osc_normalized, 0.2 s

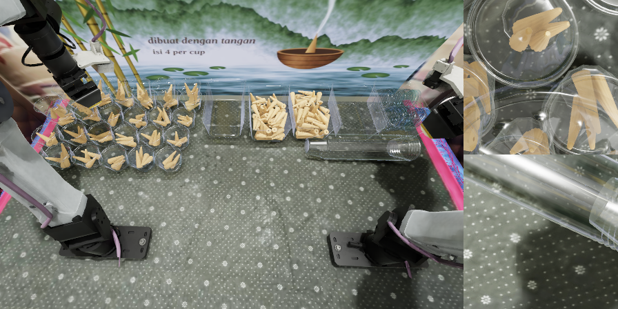R 211 -395 193, 23 11 -97, 44 -90 0, 19. L 345 414 149, 8 5 -100, -69 -72 -9, 75. Camera -81 4 552, 52 3 -85, 3 -100 -2

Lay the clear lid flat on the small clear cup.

[0.000, 0.000, 0.000, 0.000, 0.000, 0.000, 0.58, 0.034, 0.115, -0.001, -0.001, -0.002, 0.015, -0.53]
